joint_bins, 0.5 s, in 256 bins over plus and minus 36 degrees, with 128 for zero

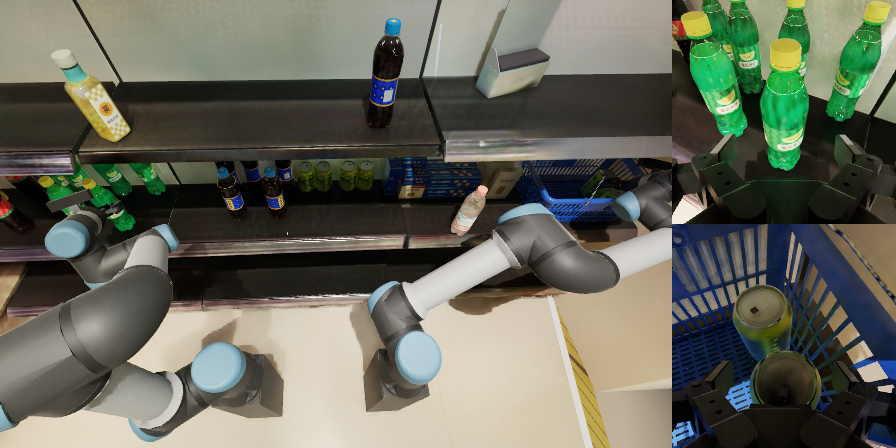R joints -252 -33 38 -122 -62 -42, 523 -1066 122, 57 -25 -78, -40 -92 0, 85. L joints -149 -88 126 -183 -94 3, 435 650 191, 74 36 -57, 44 -90 1, 85. Camera -168 -19 960, 57 -4 -82, -5 -100 2

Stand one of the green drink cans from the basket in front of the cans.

134 144 96 161 103 136 255 128 128 128 128 128 128 255
